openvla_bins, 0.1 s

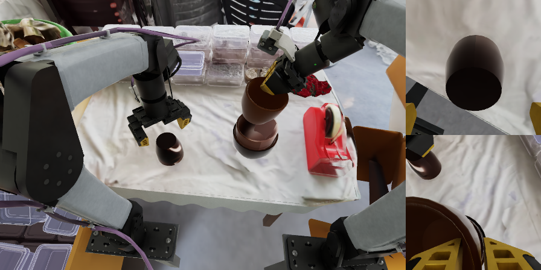R 150 -122 516, -62 28 73, 36 -73 58, 13. L -103 -6 569, 3 61 79, 84 -44 31, 91. Camera 570, -4 -57 -82

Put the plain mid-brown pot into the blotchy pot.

129 130 130 124 134 124 0 128 128 128 128 128 128 252
